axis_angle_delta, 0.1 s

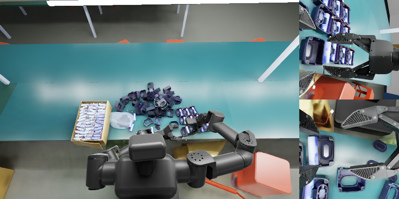R 372 -328 59, -5 33 -94, 99 17 0, 65. L 354 -265 70, 30 -86 -42, -94 -33 0, 85. Camera -93 -23 1317, 52 0 -86, -1 -100 -1

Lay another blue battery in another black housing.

right position: 0.0 0.0 0.0; gripper: 5.4
left position: 0.1 0.1 -0.1; rotation: 0.42 -0.83 -0.36 0.1; gripper: 8.6
